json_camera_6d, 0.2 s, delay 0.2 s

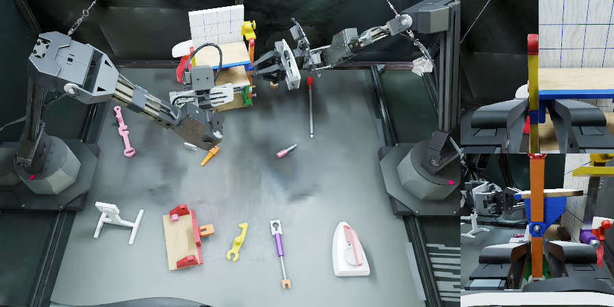R 61 -219 932, -98 18 -11, -21 -82 52, 14. L -87 -210 886, -19 -83 53, 98 -16 10, 17. Camera 810, -1 -54 -84
{"right": {"position": [0.061, -0.219, 0.932], "rotation": [-0.009, -0.535, -0.845, -0.212, -0.825, 0.524], "gripper": 0.014}, "left": {"position": [-0.087, -0.210, 0.886], "rotation": [-0.002, -0.538, -0.843, 0.982, -0.162, 0.101], "gripper": 0.017}}

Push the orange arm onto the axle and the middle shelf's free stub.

{"right": {"position": [0.059, -0.219, 0.931], "rotation": [-0.008, -0.535, -0.845, -0.211, -0.825, 0.524], "gripper": 0.030}, "left": {"position": [-0.086, -0.210, 0.886], "rotation": [-0.002, -0.540, -0.841, 0.982, -0.160, 0.100], "gripper": 0.034}}
